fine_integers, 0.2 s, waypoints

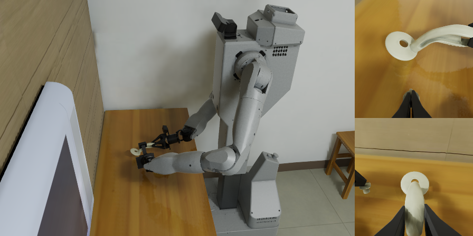R 497 4 80, 98 10 -17, 11 -99 3, 21. L 566 111 66, 21 -83 -52, -97 -25 1, 2. Camera 536 1577 1343, -10 -82 -56, -99 12 0
49684,368,8046,-23561,-1512,-19962,2140,56610,11121,6559,18362,-14050,10165,206

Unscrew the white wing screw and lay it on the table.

50538,-37,6169,-23438,-463,-20583,0,58211,10393,4948,17866,-14495,10048,0
